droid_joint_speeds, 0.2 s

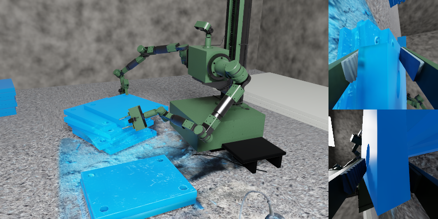R joints -15 39 -45 -34 15 -93 124, 449 -576 223, 9 91 -41, 18 -41 -89, 60. L joints 46 83 -13 -84 12 45 -142, 596 -19 221, 77 -49 -40, 21 -40 89, 58. Camera 938 1742 965, -32 -88 -34, -94 34 0

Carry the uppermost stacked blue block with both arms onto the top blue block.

[0.05, -0.02, -0.02, -0.04, -0.01, 0.01, 0.02, 0.78, 0.00, 0.00, 0.01, -0.03, 0.00, 0.03, 0.00, 0.81]
